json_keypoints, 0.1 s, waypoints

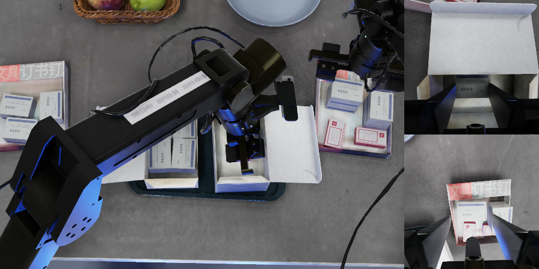R 412 -260 83, 12 -3 -99, -19 -98 1, 65. L 324 -87 40, 0 -26 -97, -100 -5 1, 48. Camera 2 -6 858, 37 0 -93, 1 -100 0
{"right": {"points": [397.1, -256.1, 201.6, 419.8, -218.1, 82.3, 403.7, -301.5, 82.9]}, "left": {"points": [324.3, -55.2, 156.0, 290.3, -88.3, 40.6, 358.1, -84.9, 39.7]}}

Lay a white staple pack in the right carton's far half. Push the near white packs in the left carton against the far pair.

{"right": {"points": [397.4, -257.3, 202.4, 419.9, -217.9, 83.3, 404.0, -302.2, 83.4]}, "left": {"points": [324.6, -57.3, 150.7, 284.9, -90.7, 35.3, 365.1, -85.7, 34.2]}}
